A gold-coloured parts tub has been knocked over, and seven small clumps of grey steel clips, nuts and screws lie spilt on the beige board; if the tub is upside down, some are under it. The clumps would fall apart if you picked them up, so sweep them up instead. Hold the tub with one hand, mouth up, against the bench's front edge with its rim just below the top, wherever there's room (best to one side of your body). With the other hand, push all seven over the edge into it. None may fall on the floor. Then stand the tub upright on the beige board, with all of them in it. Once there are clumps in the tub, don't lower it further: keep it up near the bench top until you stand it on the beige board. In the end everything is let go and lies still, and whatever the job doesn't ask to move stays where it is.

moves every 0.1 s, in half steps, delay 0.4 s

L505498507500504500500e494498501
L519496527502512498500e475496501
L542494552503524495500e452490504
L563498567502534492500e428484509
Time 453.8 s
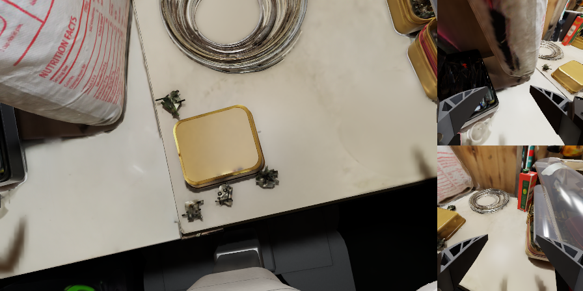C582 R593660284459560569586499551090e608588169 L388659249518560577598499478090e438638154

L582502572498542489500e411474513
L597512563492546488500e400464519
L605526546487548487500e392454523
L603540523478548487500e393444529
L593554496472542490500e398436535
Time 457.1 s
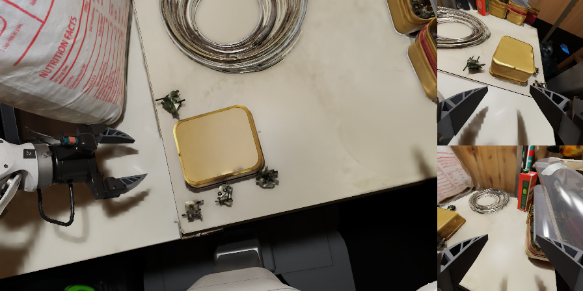C582 R593660284459560569586499551090e608588169 L453688263574566514539475411090e385610185

L520506504514510503500e492480529
L512506503514508503500e492480525
L508506502512506503500e493480521
L504504501510504502500e494480519
L504502501510504502500e494480517
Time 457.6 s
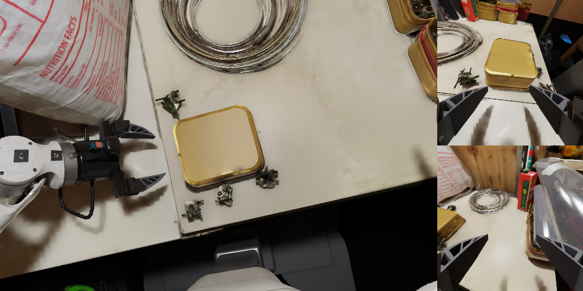C582 R593660284459560569586499551090e608588169 L461691264574566515530488405090e383606193

L500502500508502502500e495482513
L498502500506502501500e496486509
L498500500506502501500e496488507
L498500502e497490505
Le499494504
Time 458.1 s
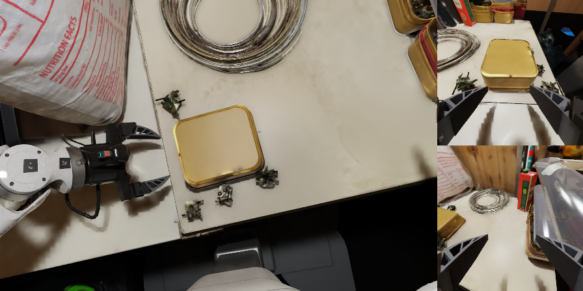C582 R593660284459560569586499551090e608588169 L463693264573566518526497403090e381602198

Le500498500
hold
hold
hold
hold
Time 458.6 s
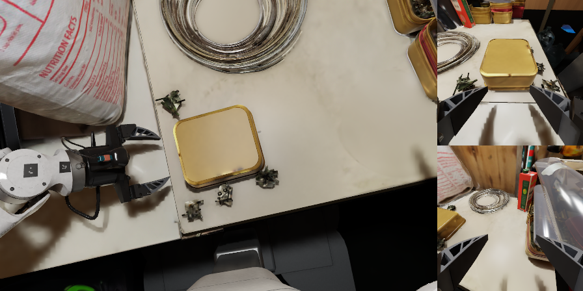C582 R593660284459560569586499551090e608588169 L463694263573566519525500403090e381599200

R498502502e503498505
R490506506498492498500e511496515
R481510512499484496500e524492532
R471516520497478493500e534488551
R460524522496472491500e540484568
R447530525496464491500e543484583
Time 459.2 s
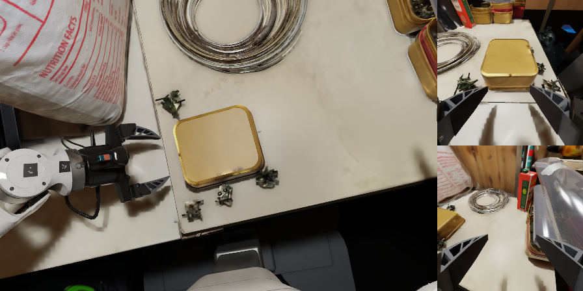C582 R593661284459560569586499552090e609587170 L462694264573566519525500403090e381599199

R437536525496460491500e541486599
R425542524496456491500e536488613
R414548518495452493500e530492623
R403552511495448495500e520496631
R393554501495448495500e507504635
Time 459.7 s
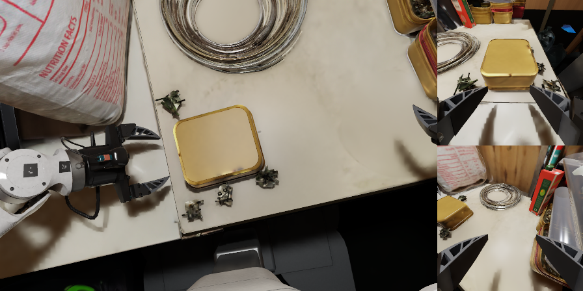C582 R583666290448564556571495570090e617584185 L462694264573566519525500403090e381599199

R387554493495448497500e495510634
R382554486496448499500e481516631
R382552476496448501500e470524624
R385548466495452503500e463528613
R394542462495456503500e457526601
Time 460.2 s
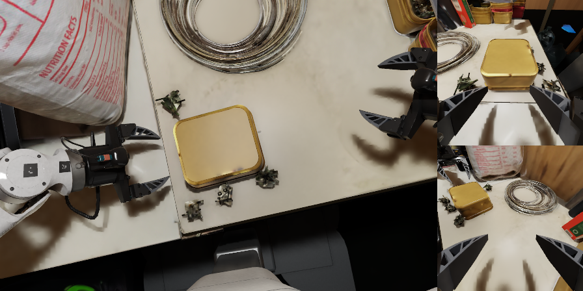C582 R560678292433569528535495594090e622583215 L462694264573566519525500403090e381599199

R403538458497460505500e454528588
R413532456497464505500e455528572
R431528460497472503500e461524555
R447516470497480503500e469518538
R469510483500488502500e481510522
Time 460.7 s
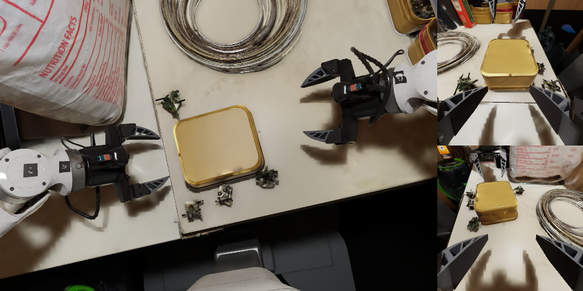C582 R532689286426568497494498600090e615589243 L462694264573566519525500403090e381599199

R488504491e492504508
hold
hold
hold
hold
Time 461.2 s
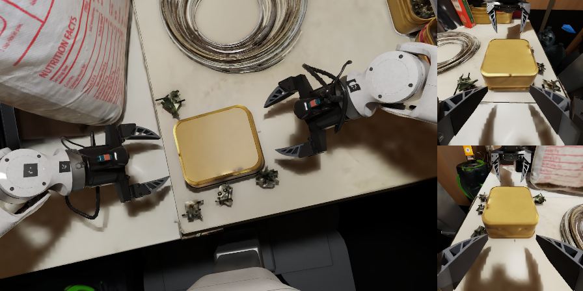C582 R518694278427565482475500597090e607593255 L462694264573566519525500403090e381599199

R495512497500500500480 L506510499500500500479
R489522495500500500480 L512520501500500500479
R485526495498498500488 L518526500500500500488
R488520497 L517522498
R486520497500500500479 L517522498498500498480
R486524497500500500480 L516524500498500498480
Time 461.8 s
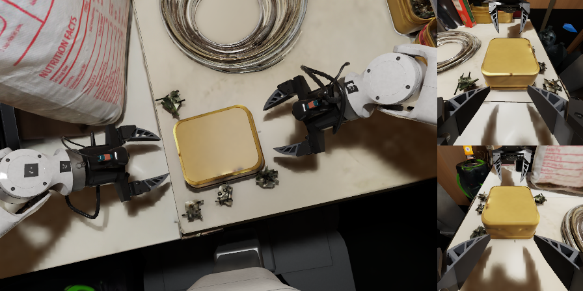C582 R517695278427565482475499597076e606594255 L462695264573566519525501403076e381600200

R485526495500500500489 L519526498498500500488
R488520497 L517520498
R491510496 L517510498
R490504498 L515504499
R488502497 L516500500
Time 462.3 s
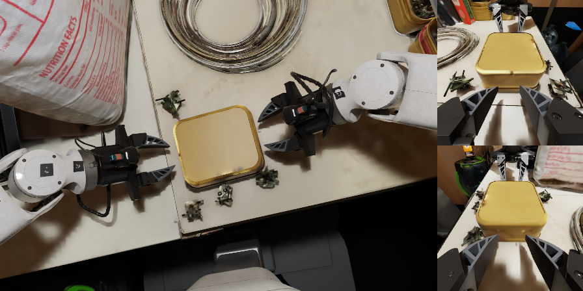C582 R514701277427565481475500597050e603597259 L465701265573566520526501403050e383604203

R488500497 L516500500
R488498497 L516498500
R490498500 L515498499
R490498500 L513498499
R490498500 L515496499
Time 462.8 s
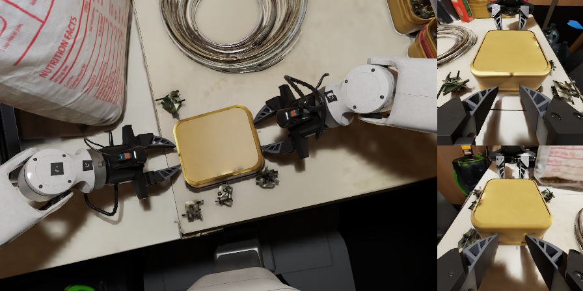C582 R511703276427566481475500597050e601599260 L468703265572566520526500404049e384606204

R490488498 L515488499
R490480498 L515480499
R490468498 L515468499
R490464500 L514462501
R490464500 L514462503
